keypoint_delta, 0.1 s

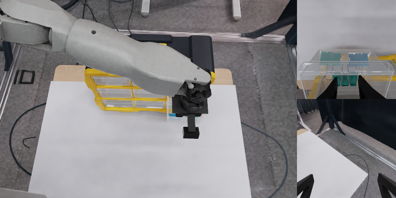R 209 718 -17, 69 37 62, 67 0 -75, 89. L 116 746 286, -2 100 4, -100 -2 2, 29. Camera 948, 0 91 41, 100 0 0

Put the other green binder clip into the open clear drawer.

R500500500497500503503500497 L502497501497501499508500498
